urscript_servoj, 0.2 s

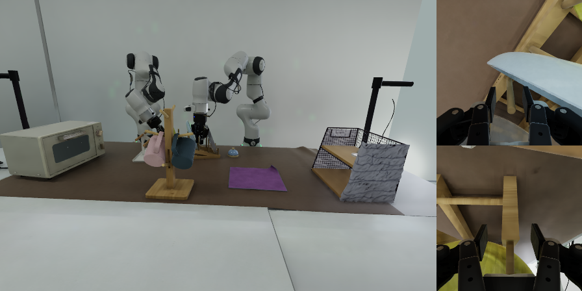R joints 5 -11 19 -146 53 130 62, 366 -123 86, -15 55 -82, -97 -25 0, 53. L joints -25 3 -18 -124 -1 127 8, 427 69 102, -2 -3 -100, -71 -70 3, 35. Camera 1608 226 425, -96 -4 -28, -5 100 2
servoj([0.0804, -0.1887, 0.3248, -2.5510, 0.9306, 2.2634, 1.0875]) # right
rq_move(101) # right
servoj([-0.4399, 0.0469, -0.3083, -2.1571, -0.0254, 2.2203, 0.1334]) # left
rq_move(152) # left

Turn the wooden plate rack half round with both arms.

servoj([0.0774, -0.1922, 0.3235, -2.5510, 0.9297, 2.2622, 1.0949]) # right
servoj([-0.4397, 0.0531, -0.3103, -2.1484, -0.0331, 2.2133, 0.1390]) # left
rq_move(153) # left
